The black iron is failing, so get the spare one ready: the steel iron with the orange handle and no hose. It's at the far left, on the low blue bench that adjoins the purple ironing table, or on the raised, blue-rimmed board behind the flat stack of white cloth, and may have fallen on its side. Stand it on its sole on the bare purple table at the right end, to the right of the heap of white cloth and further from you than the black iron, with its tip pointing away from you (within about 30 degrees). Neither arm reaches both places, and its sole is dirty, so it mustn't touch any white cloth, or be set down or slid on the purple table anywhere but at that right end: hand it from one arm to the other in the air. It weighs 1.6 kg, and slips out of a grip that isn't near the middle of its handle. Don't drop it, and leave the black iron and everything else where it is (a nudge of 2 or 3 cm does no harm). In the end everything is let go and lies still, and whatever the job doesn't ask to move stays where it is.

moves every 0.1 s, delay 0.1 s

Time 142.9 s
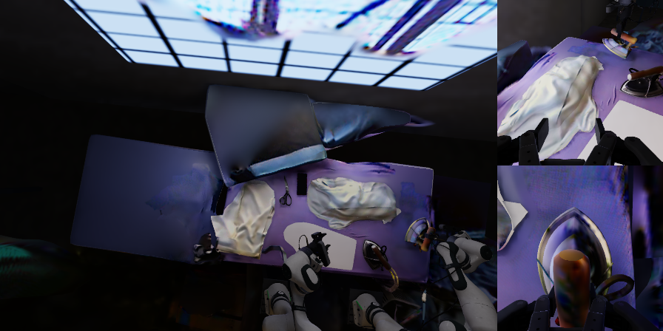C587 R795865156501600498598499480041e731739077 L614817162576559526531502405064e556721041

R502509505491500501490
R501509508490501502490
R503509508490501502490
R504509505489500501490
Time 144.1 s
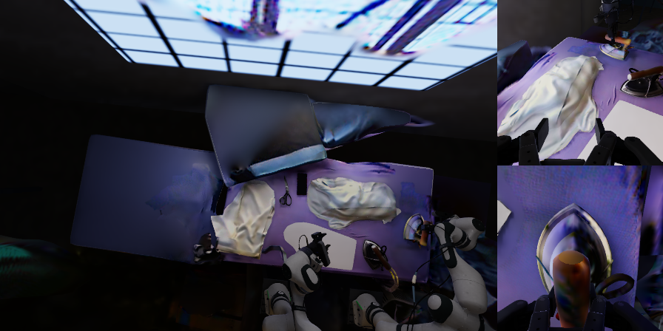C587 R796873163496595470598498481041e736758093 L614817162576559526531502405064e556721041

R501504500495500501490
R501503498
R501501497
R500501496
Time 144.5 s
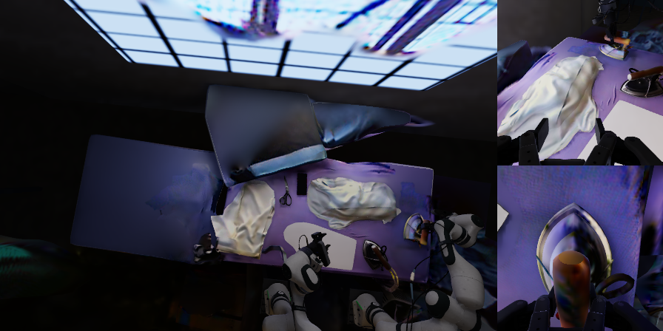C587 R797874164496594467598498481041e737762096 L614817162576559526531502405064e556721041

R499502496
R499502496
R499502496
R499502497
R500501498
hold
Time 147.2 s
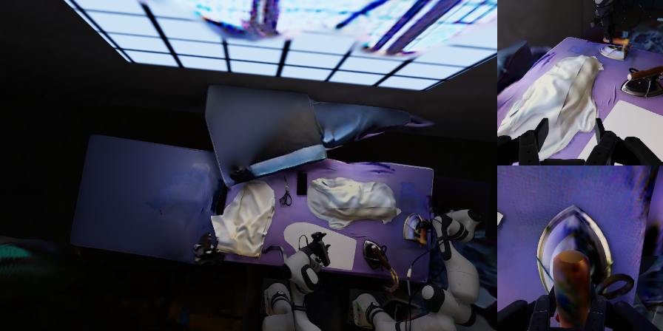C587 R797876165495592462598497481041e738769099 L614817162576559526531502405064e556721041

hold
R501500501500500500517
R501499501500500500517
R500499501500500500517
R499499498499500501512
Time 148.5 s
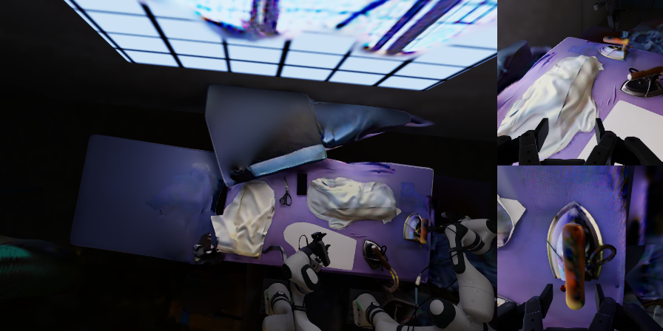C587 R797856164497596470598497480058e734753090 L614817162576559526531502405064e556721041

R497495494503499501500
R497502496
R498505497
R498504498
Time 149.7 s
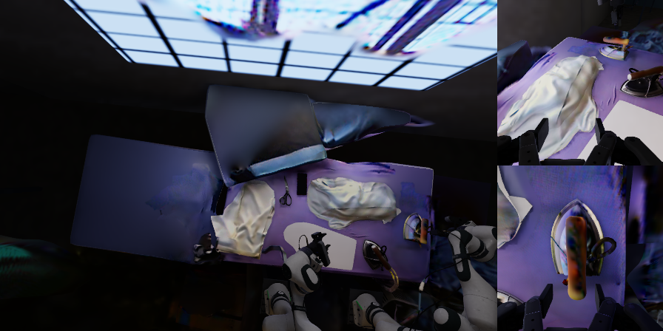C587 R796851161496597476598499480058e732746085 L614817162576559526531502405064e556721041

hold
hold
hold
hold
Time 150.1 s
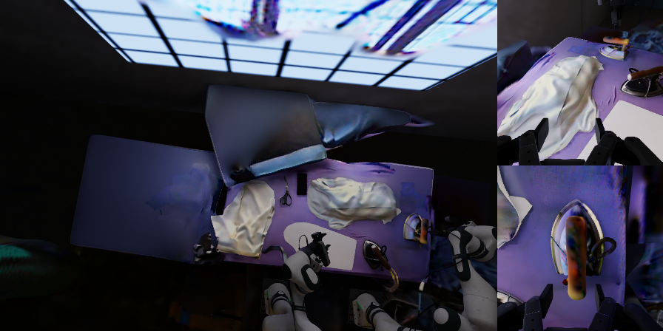C587 R796851161496597476598499480058e732746085 L614817162576559526531502405064e556721041

hold
hold
hold
hold
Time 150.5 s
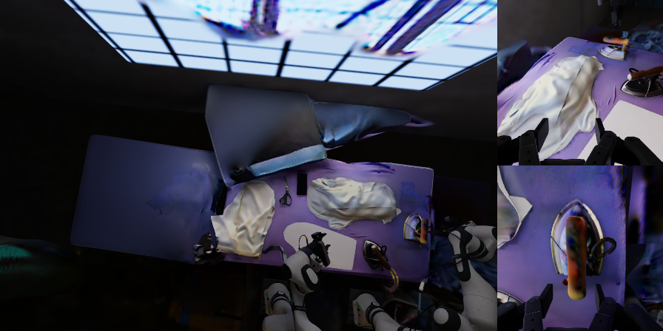C587 R796851161496597476598499480058e732746085 L614817162576559526531502405064e556721041

done
